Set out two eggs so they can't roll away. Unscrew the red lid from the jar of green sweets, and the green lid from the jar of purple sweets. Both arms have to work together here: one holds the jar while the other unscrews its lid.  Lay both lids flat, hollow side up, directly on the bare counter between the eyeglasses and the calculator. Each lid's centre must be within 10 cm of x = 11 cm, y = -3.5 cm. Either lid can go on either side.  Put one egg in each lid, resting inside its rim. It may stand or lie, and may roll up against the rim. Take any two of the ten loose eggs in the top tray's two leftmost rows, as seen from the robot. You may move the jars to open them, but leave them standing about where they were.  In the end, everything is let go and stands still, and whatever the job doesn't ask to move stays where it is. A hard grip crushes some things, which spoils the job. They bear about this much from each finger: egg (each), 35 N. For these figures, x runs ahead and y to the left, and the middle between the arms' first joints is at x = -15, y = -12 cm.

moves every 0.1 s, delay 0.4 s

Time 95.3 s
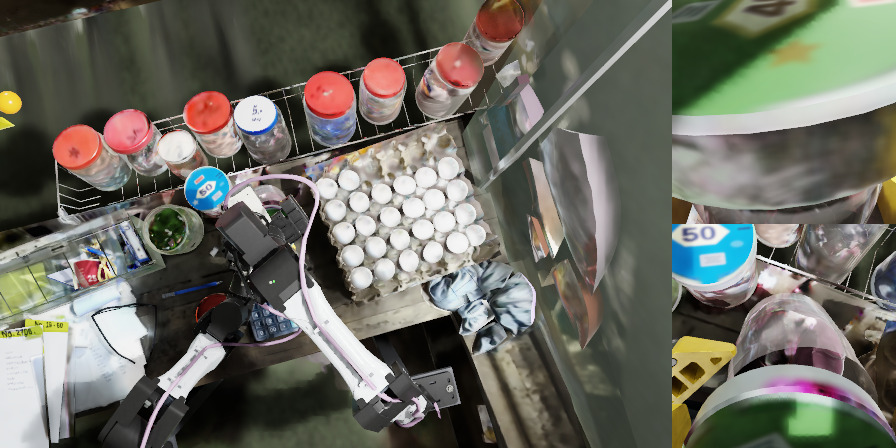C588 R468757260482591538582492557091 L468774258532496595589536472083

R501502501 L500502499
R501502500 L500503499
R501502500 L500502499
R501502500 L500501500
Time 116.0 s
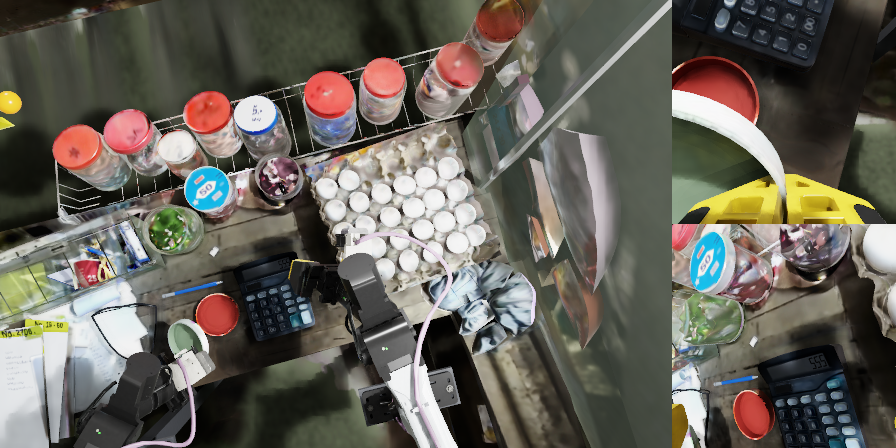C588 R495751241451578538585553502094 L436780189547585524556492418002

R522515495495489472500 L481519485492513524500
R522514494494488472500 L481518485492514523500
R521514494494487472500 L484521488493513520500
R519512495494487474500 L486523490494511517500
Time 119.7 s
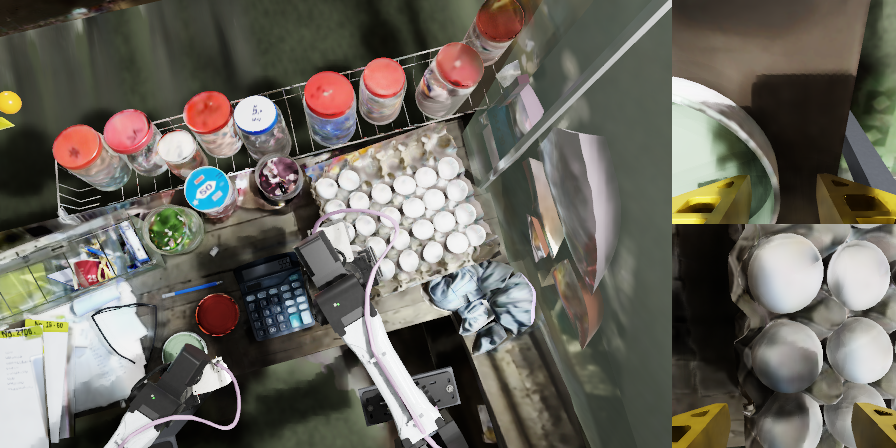C588 R510764240514597521591479536054 L424804177498600497533498406030

R501513504 L467468500500491492500
R501511503 L479474500501495493500
R501510503 L480474501502495493500
R502511503 L477474502503493492500
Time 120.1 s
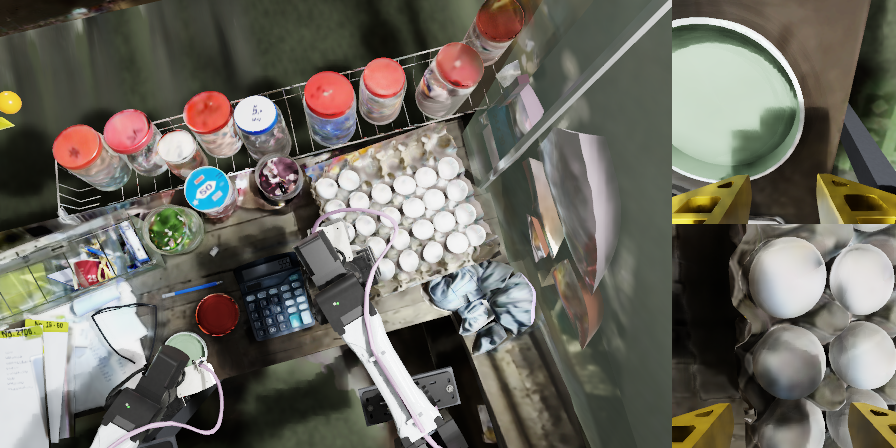C588 R510765241514597522591479536051 L418794178501600499540499408030

R502512503 L469470504505490491500
R502511503 L478473504505493492500
R503510503 L479473503506494493500
R503510503 L476473503506493492500
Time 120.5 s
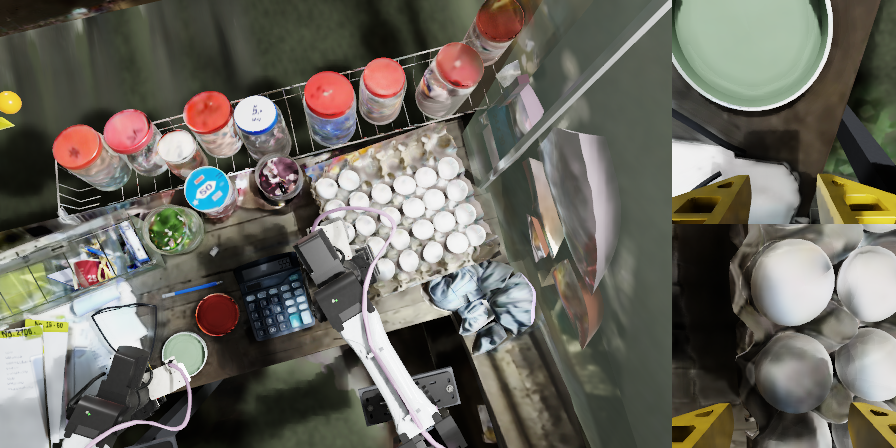C588 R510767241514597522591479536051 L408788177505600498549496413030

R504511503 L469470504508489492500
R504510503 L478474505508493494500
R504509503 L483475504508496494500
R504508502 L485477504507497495500
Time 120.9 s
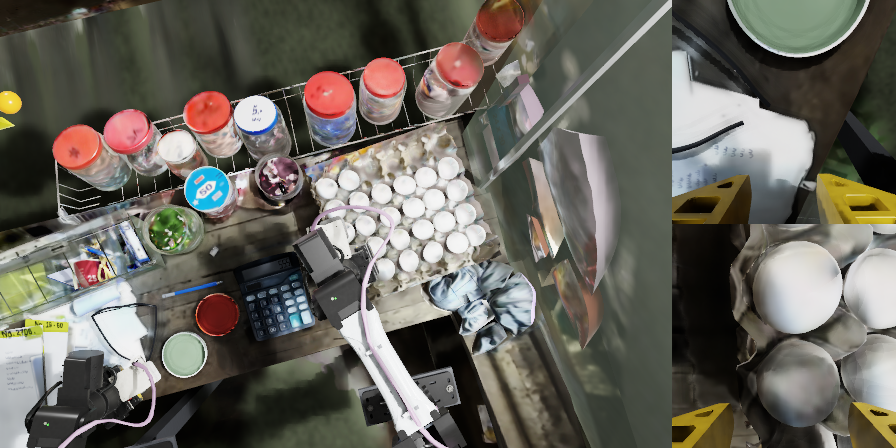C588 R509769242514597522591479535051 L396782178511599502561495421030

R504508502 L482476505508495495500
R504508501 L485478505508496496500
R504508501 L489481505507497496500
R504507501 L493483505507498497500
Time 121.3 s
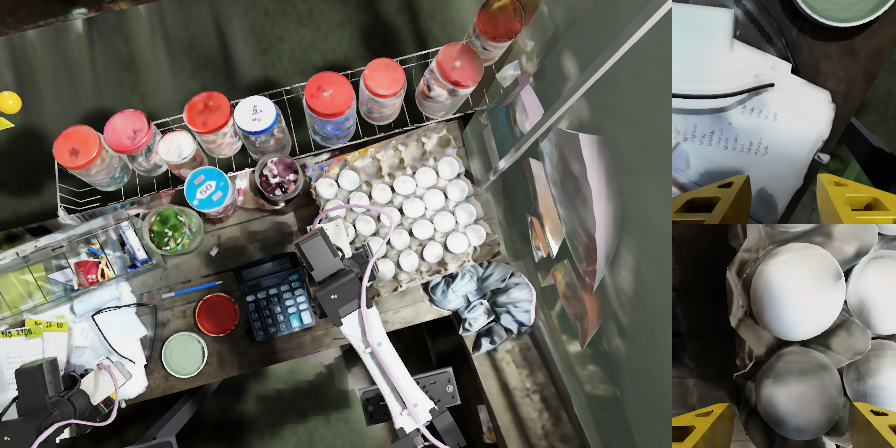C588 R509771242514597522591479535051 L388777178514599507568495427030

R504507501 L494484505507499497500
R503506501 L494485506506499497500
R504507501 L494485506506498498500
R504507501 L494485506506498498500
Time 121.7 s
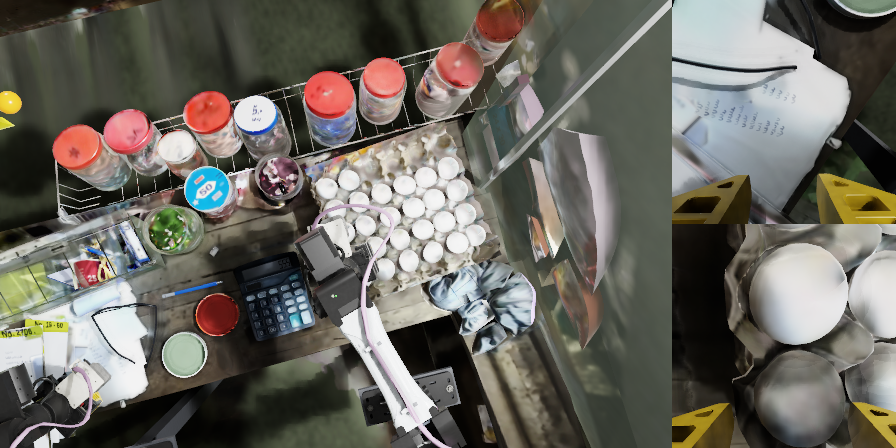C588 R510771242514597522591479535051 L382773178516598511573496432030

R504507501 L494487506506498498500
R504507501 L495488506506499498500
R504506500 L498489506506500498500
R503505500 L500490506505500498500
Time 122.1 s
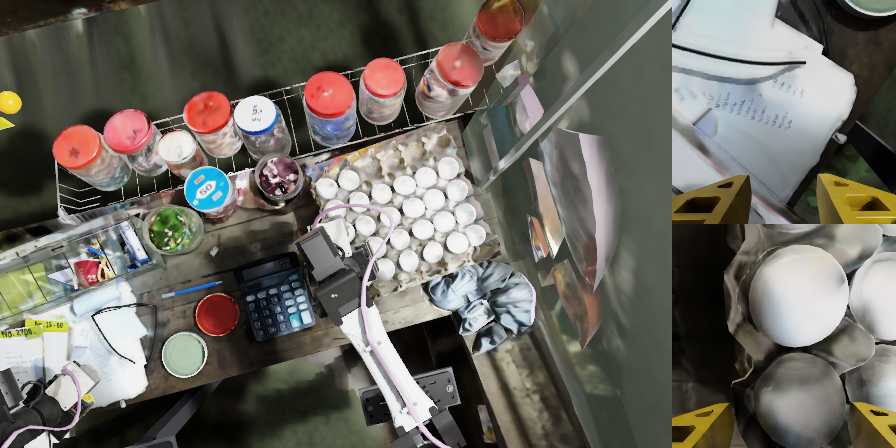C588 R510772243513597522591479535051 L380771178516598513575497434030

R501502500 L500491506505500498500
L500491507505500498500
L500491507505500499500
L501492506504500499500
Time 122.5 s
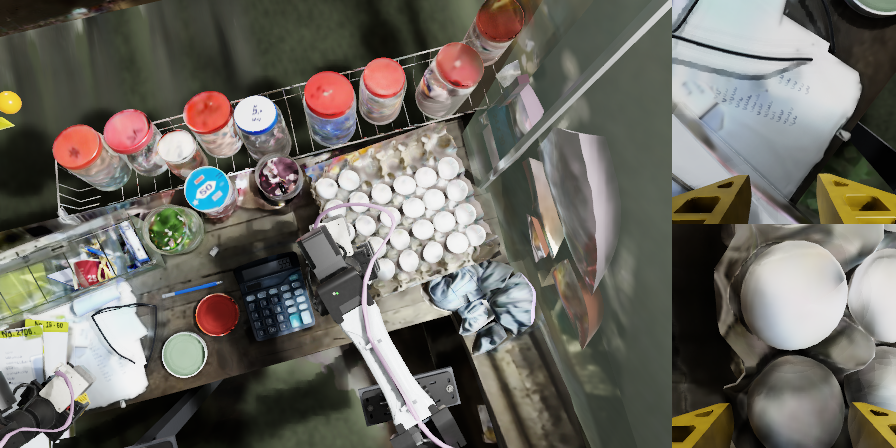C588 R510773243514597522591479535051 L378770178516598515576497435030

L501495503
L500497502
L500499500
hold
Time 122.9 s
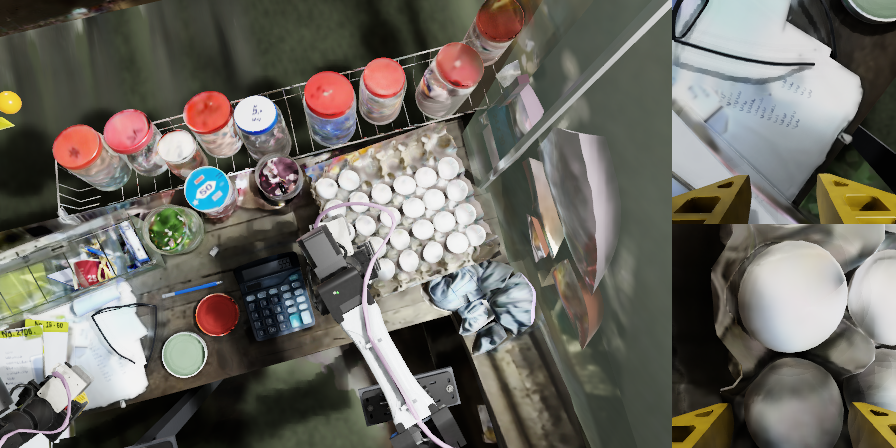C588 R511773243514597522591479536051 L378769179517597517576498435030

hold
hold
R500500500499500500495
R500500500499500500495
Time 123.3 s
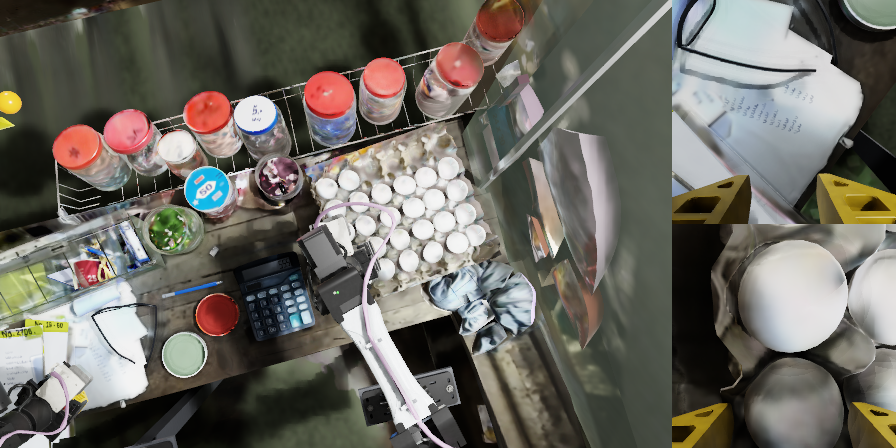C588 R511773243514597522591479536051 L378768179518597519576498435030

R500500500500500500494
R500499500500500500494
R500499500500500500494
R499499499500500501494
R499499499500500501495
R499499499500500501495
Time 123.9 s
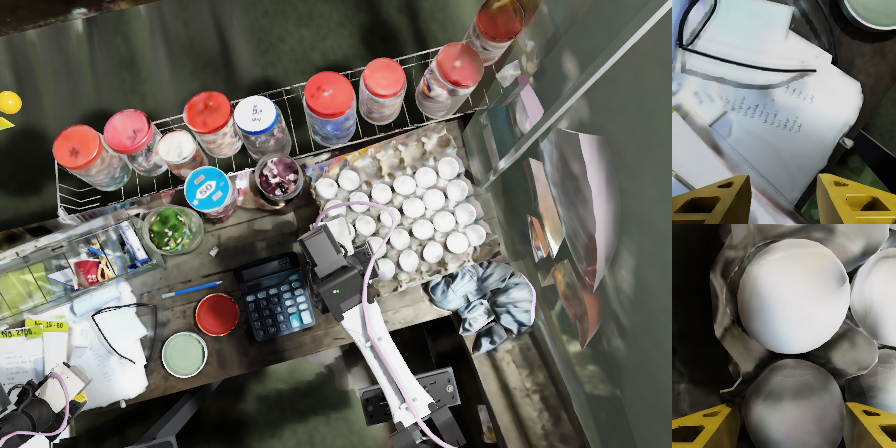C588 R511774243514597521591479536044 L378768179518597519576499435030

R499494499500500500507
R499489499
R496478500501499501500
R494468499
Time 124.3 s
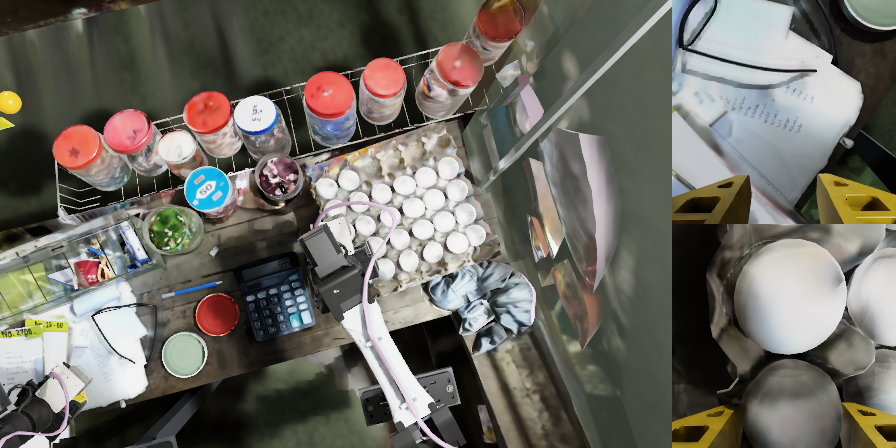C588 R511774243514597521591479536043 L378768179518597519576499435030

R481468496501496502500
R470472490500493502500
R472484488499493501500
R470495486498493501500
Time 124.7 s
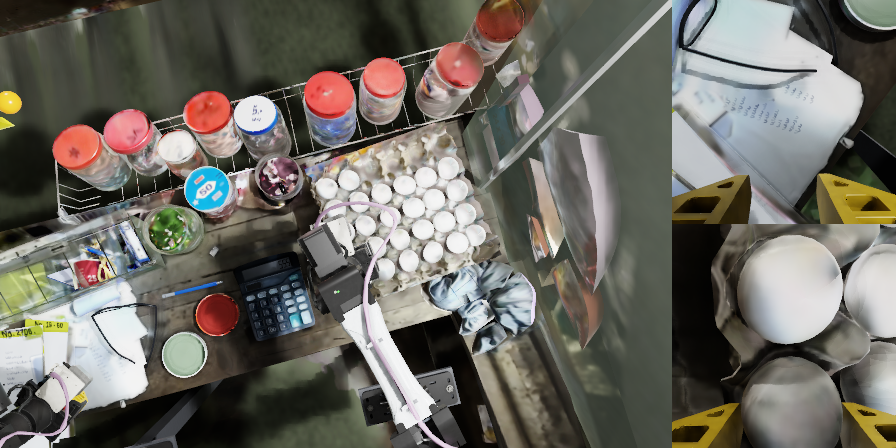C588 R511771243514597520591480536043 L378768179518597519576499435030

R468500486499494501500
R459501485500492503500
R467498490501495503500
R469501491501495504500
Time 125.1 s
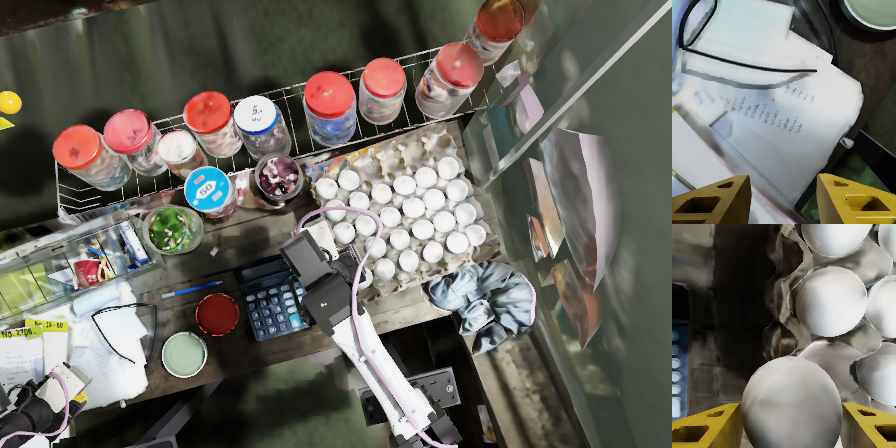C588 R503763241509597522588482543043 L378768179518597519576499435030

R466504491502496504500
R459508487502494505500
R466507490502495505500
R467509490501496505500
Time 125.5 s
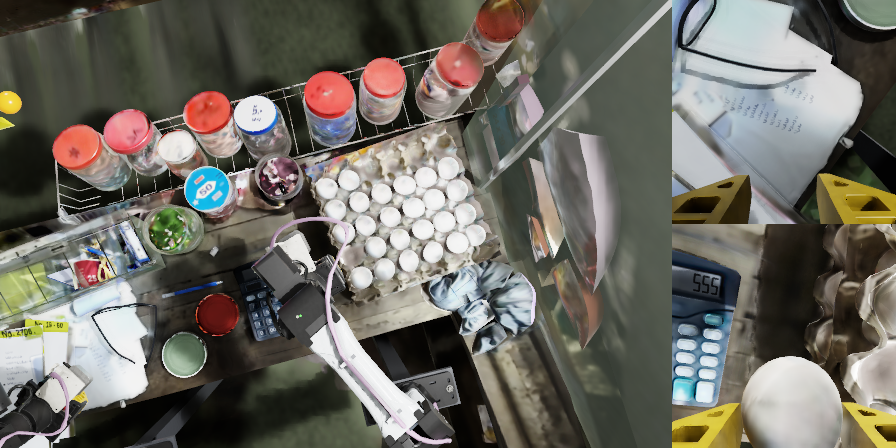C588 R493765235507598520584483551043 L378768179518597519576499435030

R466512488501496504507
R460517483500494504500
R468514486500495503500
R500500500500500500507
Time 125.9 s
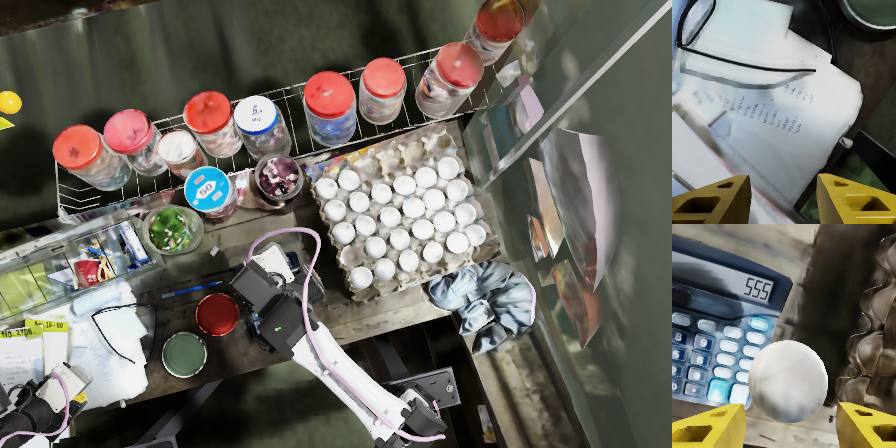C588 R483767230503598520581486557040 L378768179518597519576499435030

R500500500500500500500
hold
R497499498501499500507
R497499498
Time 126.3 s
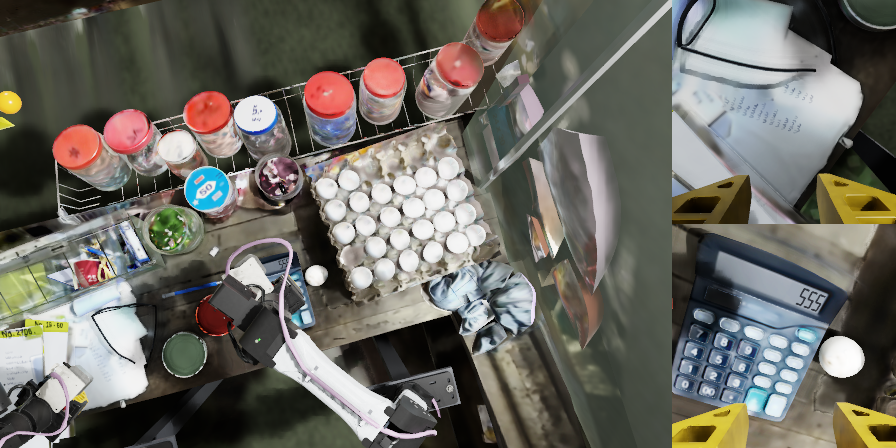C588 R474770225499598519577489563037 L378768179518597519576499435030

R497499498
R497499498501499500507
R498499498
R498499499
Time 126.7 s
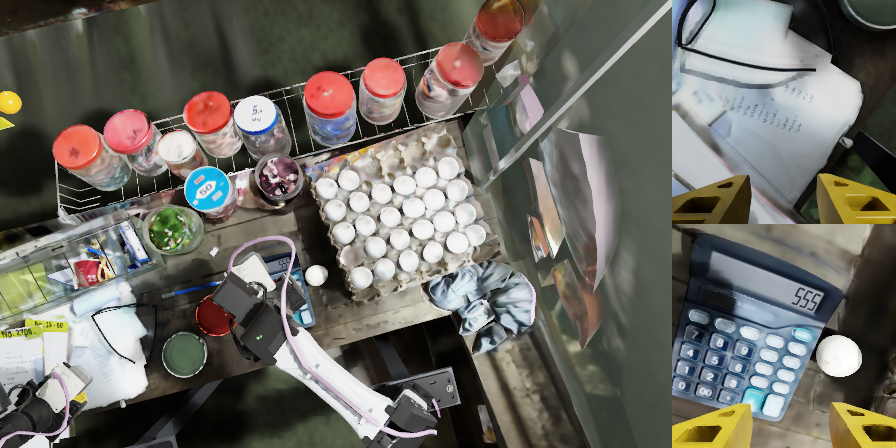C588 R475770226499598519578489562034 L378768179518597519576499435030

R499499500501500500507
hold
hold
R500499501501500500507
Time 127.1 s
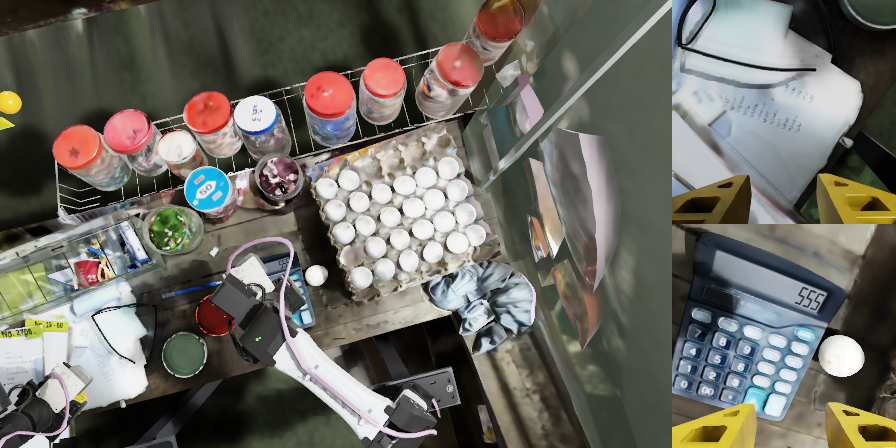C588 R474770226499598519577489563031 L378768179518597519576499435030

hold
hold
R500499501500500501507
hold
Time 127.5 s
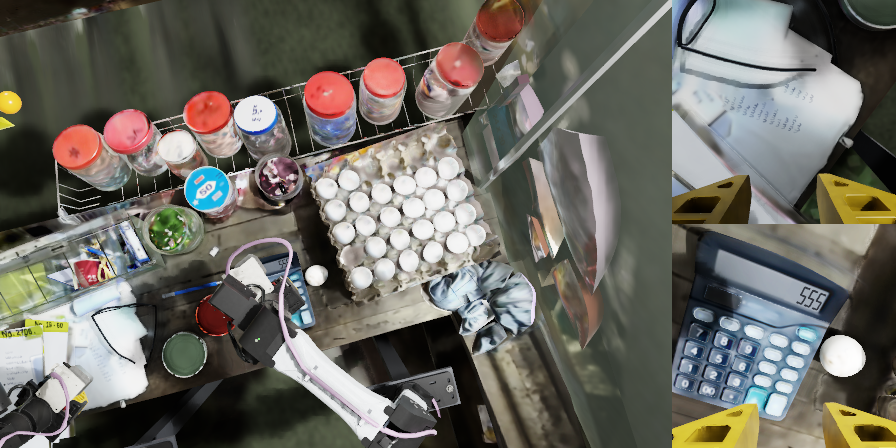C588 R474770225499598519577489563028 L378768179518597519576499435030

hold
R500499501500500501507
hold
hold
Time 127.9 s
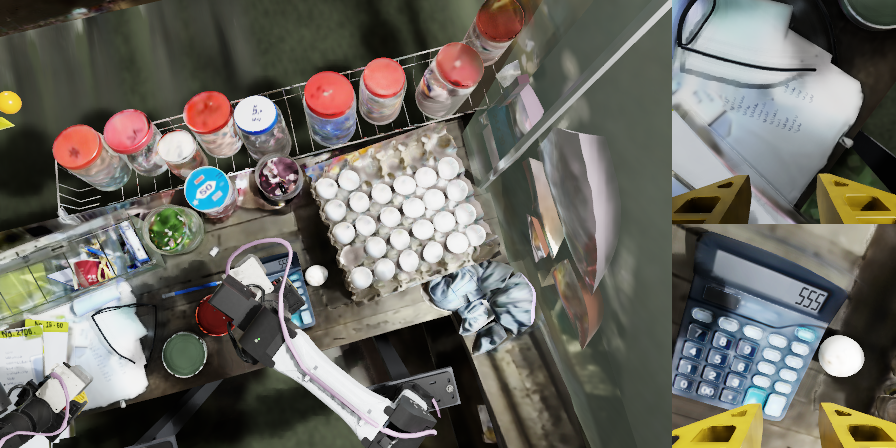C588 R474770225499598519577488563024 L378768179518597519576499435030

R501499500500500500507
hold
hold
R501500499500500500507
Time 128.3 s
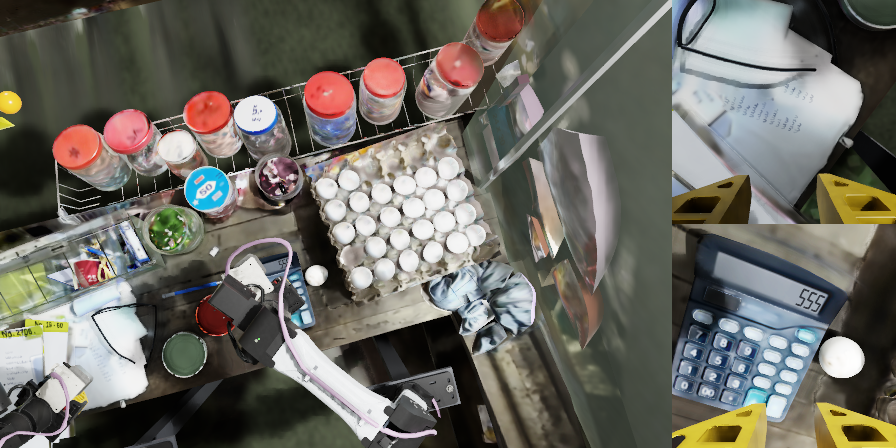C588 R474770226499598519577488563021 L378768179518597519576499435030

R500500499
hold
R501500500500500500507
hold
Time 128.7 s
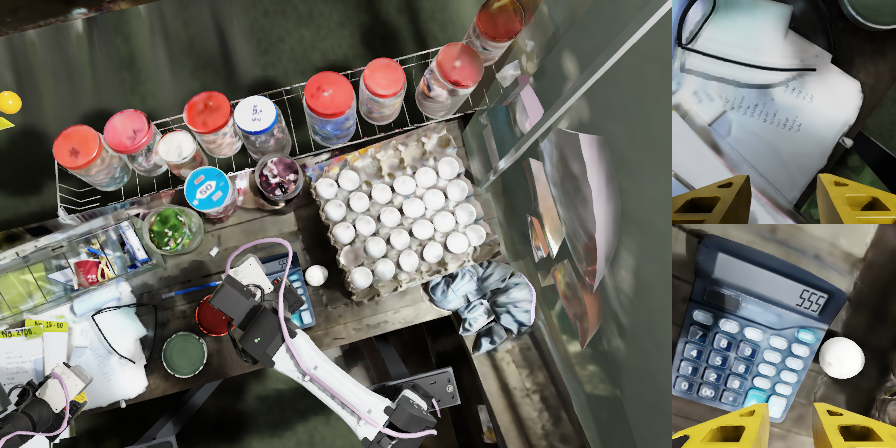C588 R474770226499598520577488563018 L378768179518597519576499435030

hold
R500499499500500500507
hold
hold
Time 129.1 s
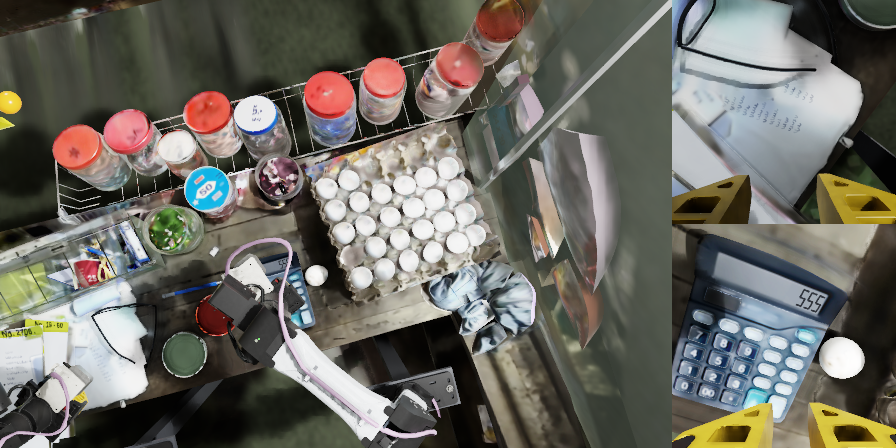C588 R474770226499598519577488563015 L378768179518597519576499435030

R500499500500500500507
hold
hold
R500500500500500500507
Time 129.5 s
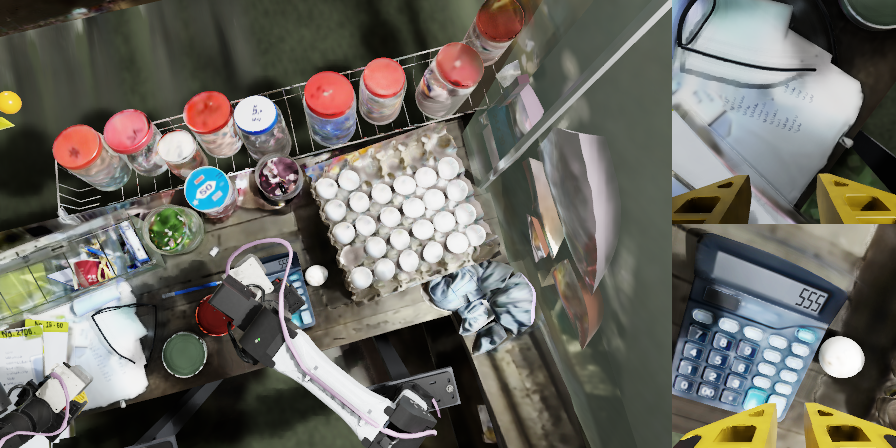C588 R474770225499598519577488563012 L378768179518597519576499435030

hold
hold
R500500500500500500507
hold
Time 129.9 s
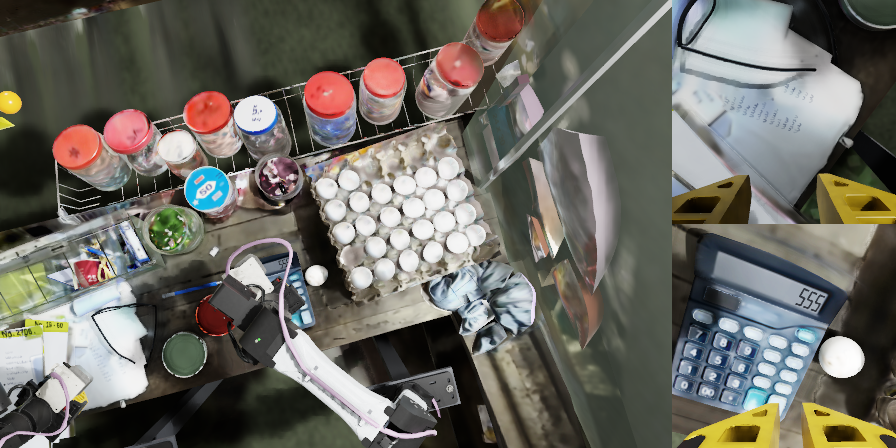C588 R474770225499598519577488563009 L378768179518597519576499435030

hold
R500500500500500500507
hold
hold
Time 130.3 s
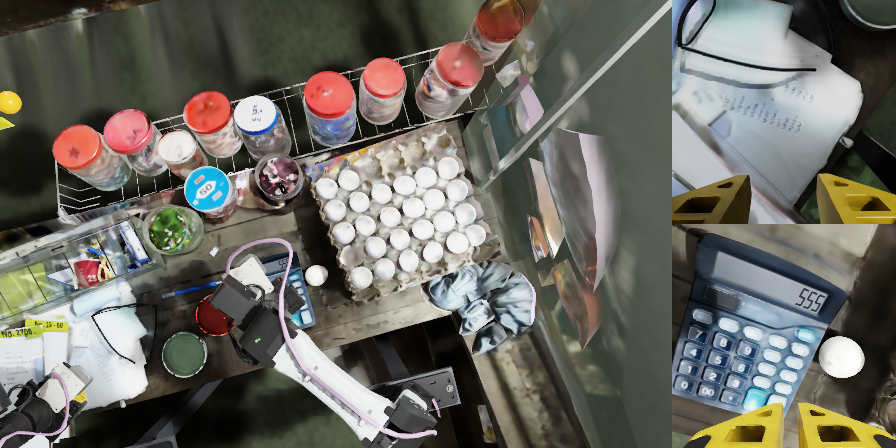C588 R474770225499598519577488563005 L378768179518597519576499435030

R500500500500500500507
hold
hold
R500500500500500500507
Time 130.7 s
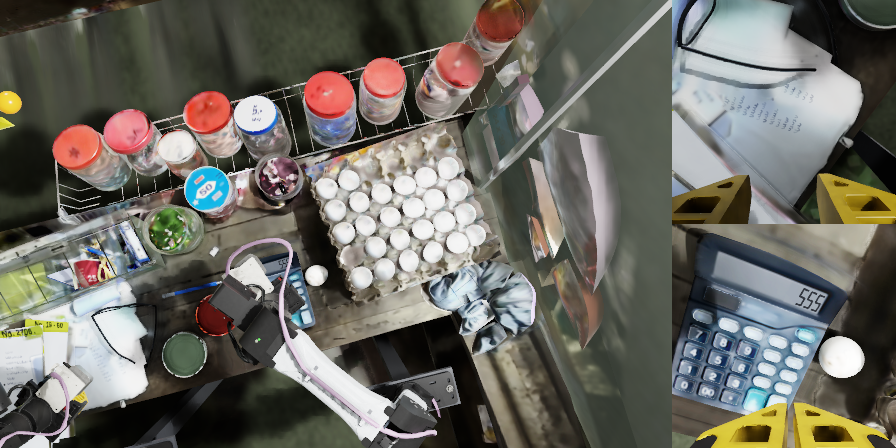C588 R474770225499598519577488563002 L378768179518597519576499435030

hold
R502500501499498499540
R503501501499496498540
R506502502498489496540
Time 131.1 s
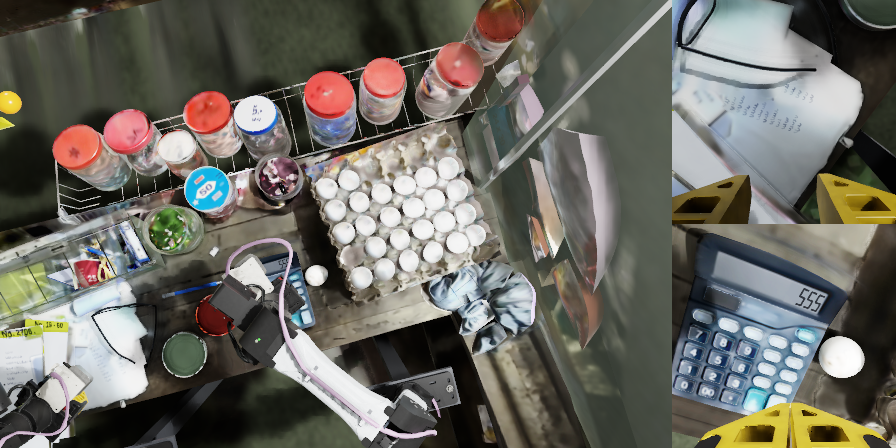C588 R474770225499598519577488563000 L378768179518597519576499435030

R509503503497484495527
R513505505496479494518
R515506505495476493505
R516508504494474492500
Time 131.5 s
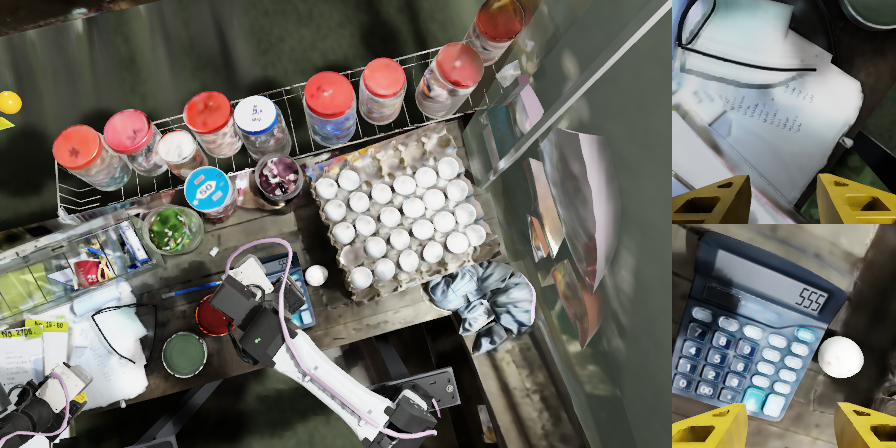C588 R474770225499598519574488566047 L378768179518597519576499435030

R516509503493473492500
R516510502493472492500
R516512501492472492500
R515515500491471492500
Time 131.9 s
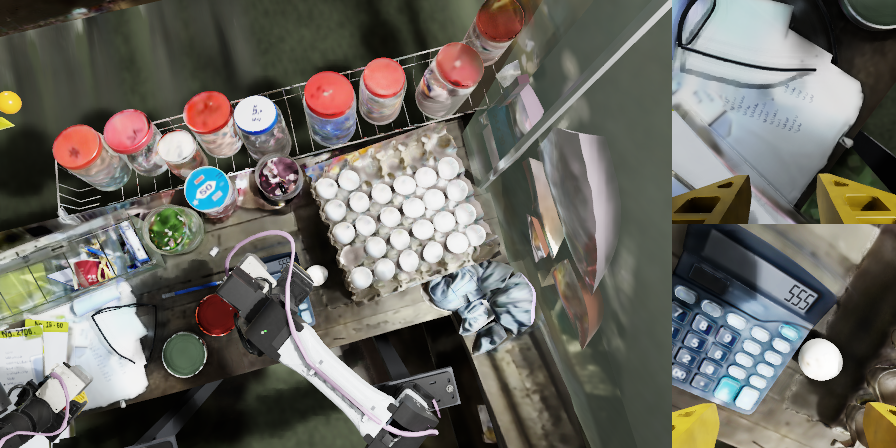C588 R478771228501598517562486577065 L378768179518597519576499435030

R514517500491471492500
R513520499490471493500
R513522499490471493500
R512524499489471493500
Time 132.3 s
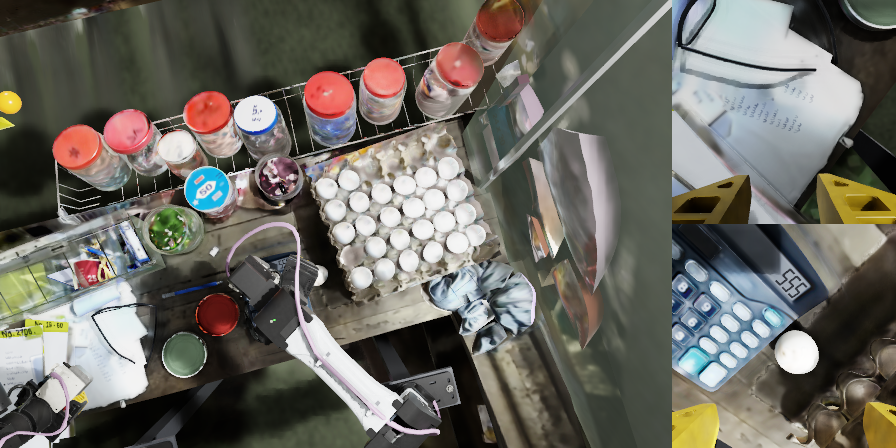C588 R483771230503599514540486591065 L378768179518597519576499435030

R512525499489471494500
R511528499489474495500
R510532498489477496500
R507539499491483497500
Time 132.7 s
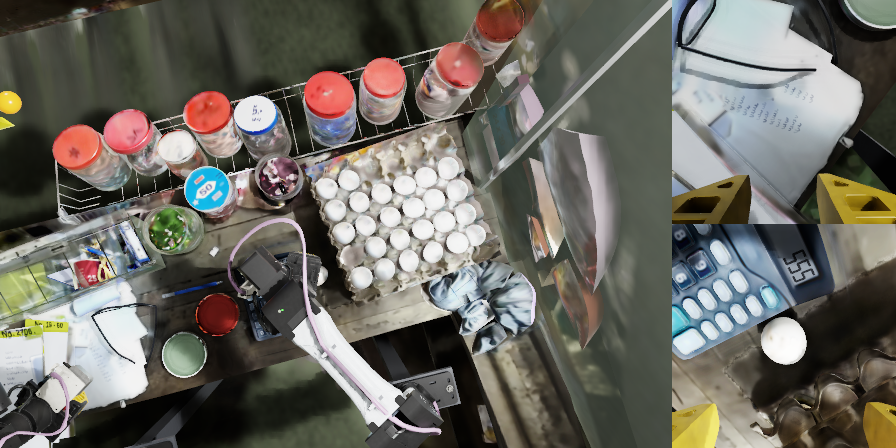C588 R487773231505599511514489598065 L378768179518597519576499435030

R504546499493488498500
R503548500495492499500
R501545501496496500500
R499535503497498500500
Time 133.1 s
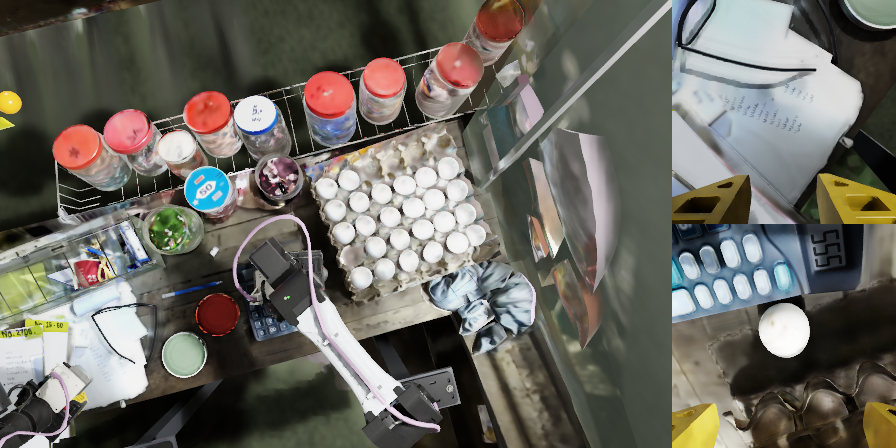C588 R491778232508600505491495599065 L378768179518597519576499435030

R498530503
R499528502
R501528499497499500500
R502526498496499499500
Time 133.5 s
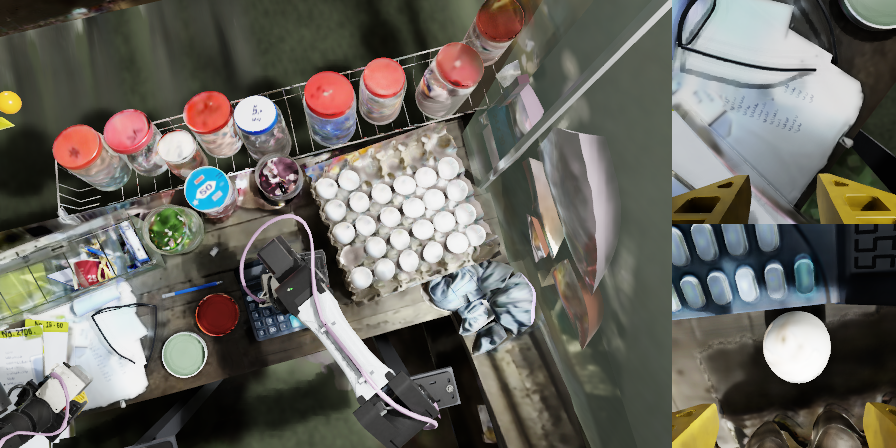C588 R493790231510600503483499599065 L378768179518597519576499435030

R502524498496499499500
R502522498496500499500
R503522497496500499500
R503519496496500499500
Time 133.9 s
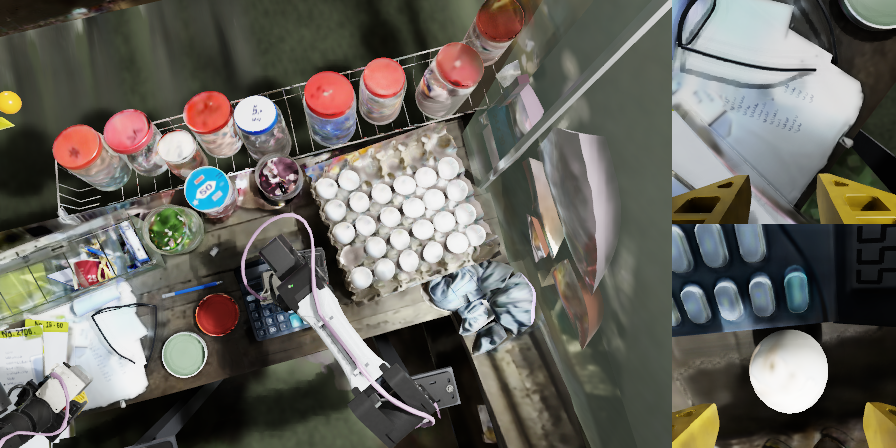C588 R492795232508600504482498598065 L378768179518597519576499435030

R504519496495500499500
R504519496495500499500
R504518496495500498500
R503516495495500498500
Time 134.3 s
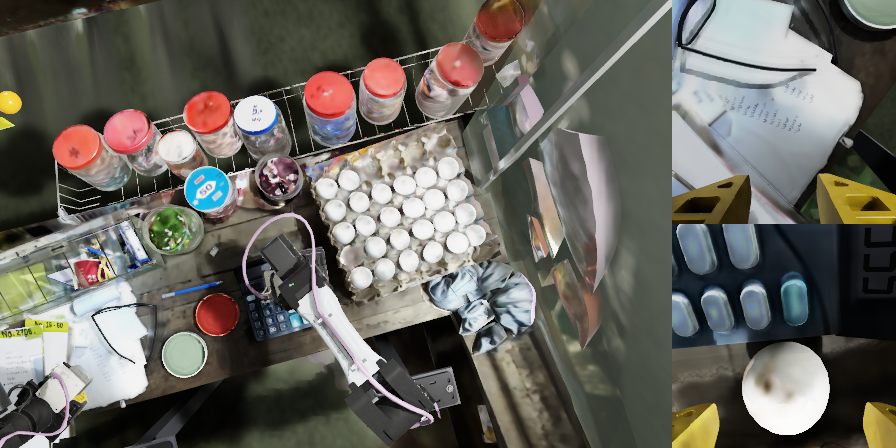C588 R492798233508600505482497598065 L378768179518597519576499435030

R503514495495500498500
R503513494495500498500
R503513494495500498500
R503513494495500498500
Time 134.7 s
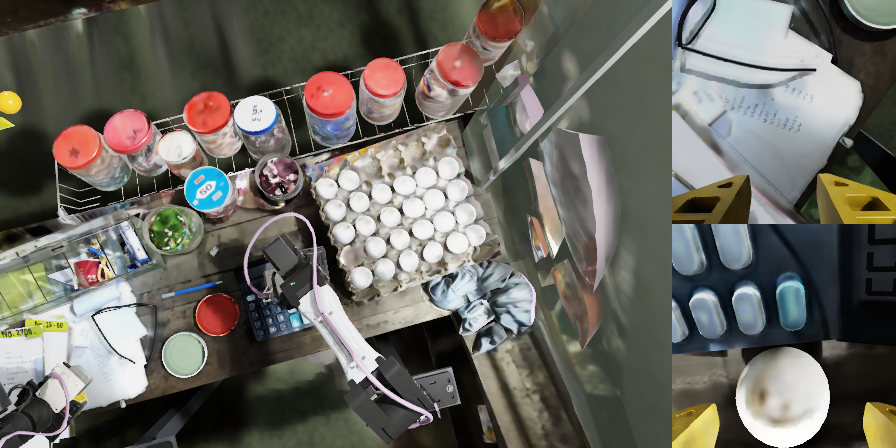C588 R492800233508600505482497598065 L378768179518597519576499435030

R503511495496500499500
R502506496
R501502498
hold
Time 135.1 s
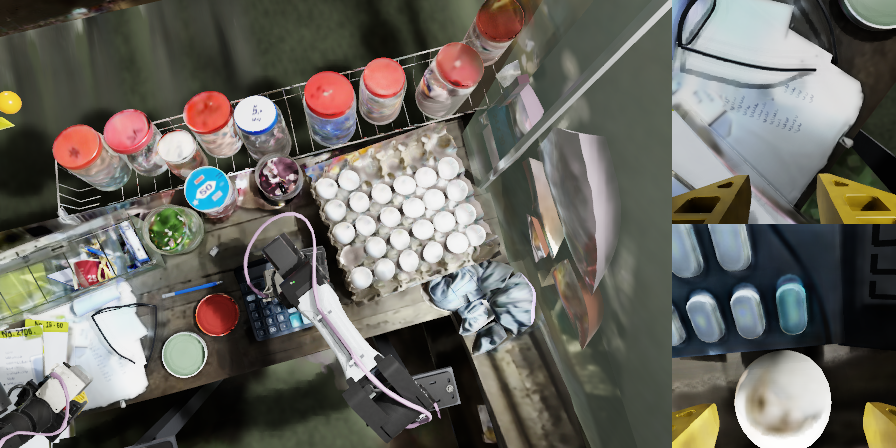C588 R493801233508600504482498598065 L378768179518597519576499435030

hold
hold
hold
R500500500500500500495
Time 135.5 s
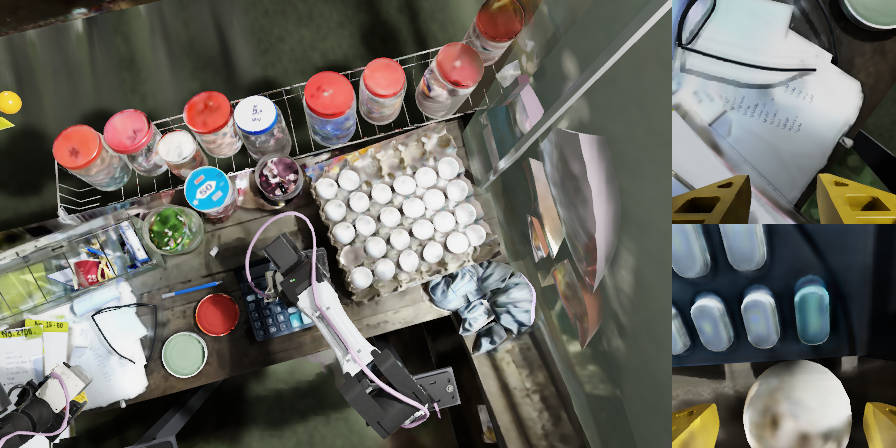C588 R493803232509600501482501598065 L378768179518597519576499435030

R500500500500500500495
R500500500500500500493
R500500500500500500493
R500500500500500500493
R500500500500500500493
